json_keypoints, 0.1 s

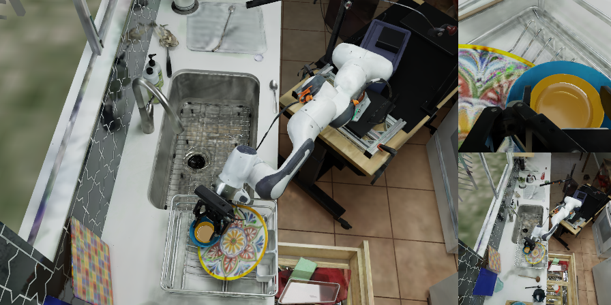R 960 85 82, 73 14 -67, 11 -99 -9, 74. Camera 1239 505 1464, -35 -37 -86, -74 68 1
{"arm": {"points": [872.3, 67.7, 162.8, 954.3, 131.4, 86.4, 965.0, 38.3, 78.3]}}

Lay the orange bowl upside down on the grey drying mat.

{"arm": {"points": [871.5, 67.0, 166.0, 955.7, 110.8, 87.8, 961.9, 57.4, 83.2]}}
